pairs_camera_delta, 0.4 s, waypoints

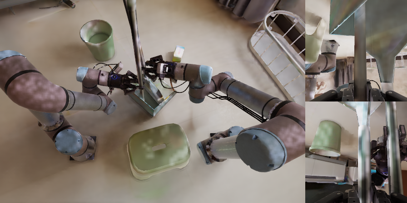R -49 -171 851, -91 -20 36, -32 90 -30, 23. L -57 -86 930, 97 16 19, 8 -93 36, 23. Camera 1083, 1 -40 -92

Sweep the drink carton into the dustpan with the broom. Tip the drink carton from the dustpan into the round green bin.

R: position x=+40 y=-74 z=-42 rotation rx=-0.1 ry=-1.2 rz=-1.5 grip=-23 | L: grip=-23
